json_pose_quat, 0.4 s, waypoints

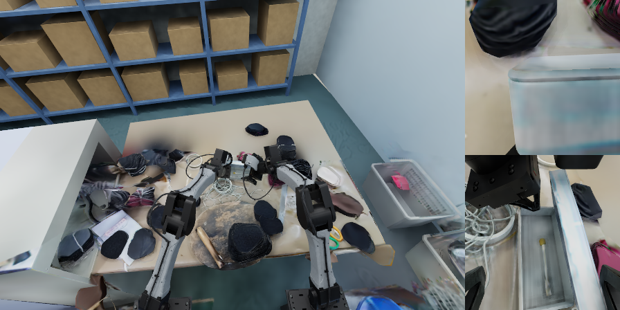R 542 -74 91, 40 70 -59, 92 -32 25, 98. L 585 43 33, 57 -14 -81, -23 -97 0, 3. Camera -42 3 895, 65 -1 -76, -5 -100 -3
{"right": {"position": [0.542, -0.074, 0.091], "rotation": [0.162, -0.692, -0.562, -0.423], "gripper": 0.098}, "left": {"position": [0.585, 0.043, 0.033], "rotation": [0.037, 0.945, -0.112, 0.306], "gripper": 0.003}}

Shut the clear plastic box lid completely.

{"right": {"position": [0.541, -0.076, 0.085], "rotation": [0.162, -0.695, -0.560, -0.422]}, "left": {"rotation": [0.033, 0.944, -0.108, 0.309], "gripper": 0.000}}
